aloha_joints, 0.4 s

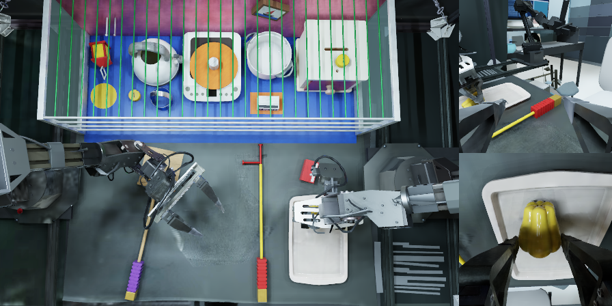R joints 11 -10 50 16 46 94, -99 -234 41, -22 1 -98, -5 -100 0, 46. L joints 13 17 44 -121 72 155, -83 26 147, -67 -74 -1, -74 67 0, 60. Camera -1 -7 853, 9 -2 -100, 0 -100 2
[0.233, 0.291, 0.771, -2.117, 1.261, 2.700, 1.00, 0.185, -0.169, 0.880, 0.276, 0.803, 1.642, 0.77]

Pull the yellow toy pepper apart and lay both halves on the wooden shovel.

[0.233, 0.291, 0.771, -2.117, 1.261, 2.700, 1.00, 0.279, -0.241, 0.712, 0.107, 0.998, 1.823, 0.51]
